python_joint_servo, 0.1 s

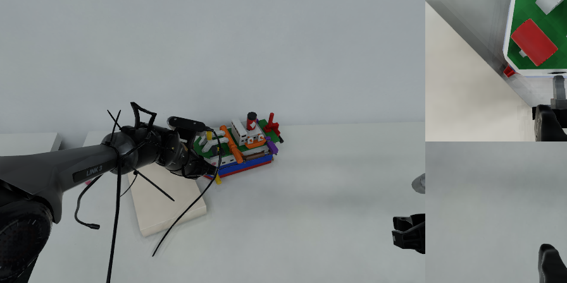R joints 6 51 -28 -2 34 2, 231 -275 173, 61 4 -79, 7 -100 0, 21. L joints -24 114 -75 -2 26 -2, 423 91 79, 44 -19 -88, -38 -92 0, 17. Camera 37 36 585, 68 1 -73, -1 -100 -3
right.servo_j([0.113, 0.883, -0.484, -0.037, 0.588, 0.040])
right.gripper.move(0.021)
left.servo_j([-0.423, 1.993, -1.301, -0.028, 0.452, -0.034])
left.gripper.move(0.017)

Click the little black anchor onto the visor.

left.servo_j([-0.422, 2.003, -1.318, -0.036, 0.460, -0.020])
left.gripper.move(0.000)
